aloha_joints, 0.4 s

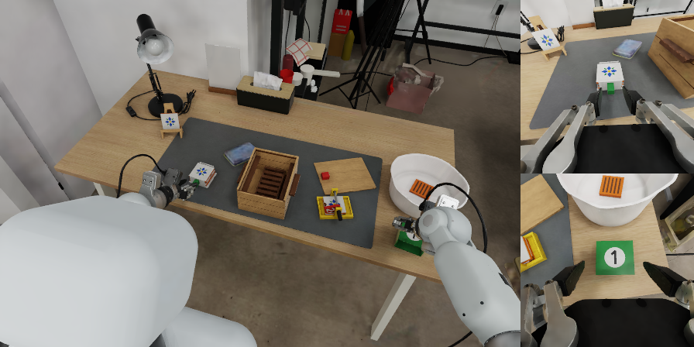R joints 41 14 -85 92 121 -39 32, 581 -472 73, 50 -8 -86, -17 -98 -1, 100. L joints 16 -24 38 -116 -88 14 -42, 577 241 61, 82 -9 -57, -10 -99 0, 36. Camera -74 -188 968, 63 18 -75, 28 -96 0
[0.271, -0.410, 0.669, -2.026, -1.537, 0.243, -0.732, 0.36, 0.724, 0.246, -1.476, 1.598, 2.113, -0.685, 0.557, 1.00]

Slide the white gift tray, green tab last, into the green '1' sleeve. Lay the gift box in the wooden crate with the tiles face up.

[0.273, -0.505, 0.694, -1.887, -1.488, 0.233, -0.685, 0.31, 0.638, 0.314, -1.514, 1.500, 2.054, -0.596, 0.446, 1.00]
